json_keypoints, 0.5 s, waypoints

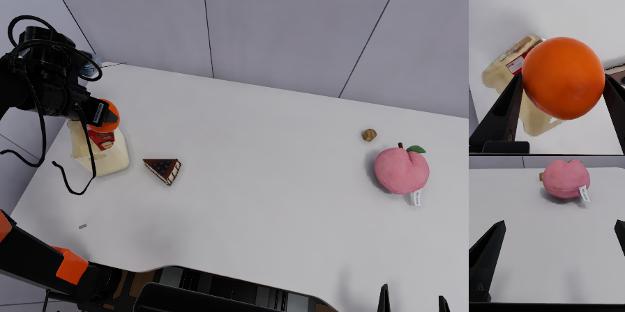R 123 -328 115, 100 1 -2, 1 -100 0, 94. L 338 360 177, 43 5 -90, -9 -99 -10, 69. Camera 60 -8 668, 44 10 -89, 22 -98 0
{"right": {"points": [3.4, -329.0, 117.8, 122.7, -270.9, 115.1, 124.0, -384.5, 114.9]}, "left": {"points": [286.0, 354.1, 285.2, 333.7, 316.6, 172.6, 342.0, 404.3, 181.8]}}

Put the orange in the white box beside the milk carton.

{"left": {"points": [261.6, 372.3, 287.9, 310.0, 357.0, 176.5, 314.0, 404.6, 182.1]}}
